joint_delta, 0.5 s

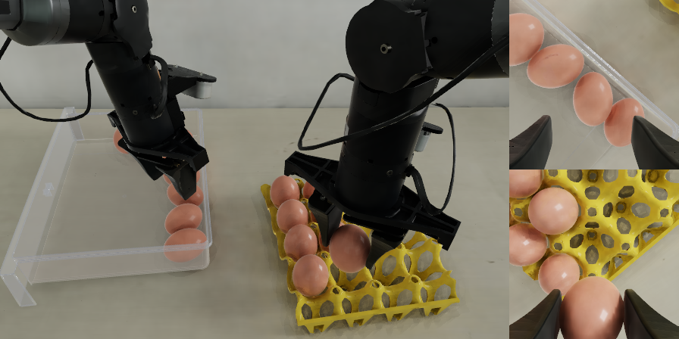R joints 34 103 -73 1 64 70, 283 -104 122, 0 0 -100, -60 -80 0, 42. L joints -22 123 -99 -9 66 24, 407 104 102, 2 -15 -99, -67 -74 10, 55. Camera 14 3 457, 75 -1 -66, -1 -100 1

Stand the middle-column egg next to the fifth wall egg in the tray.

R467546529502421465494 L495597450508510505499
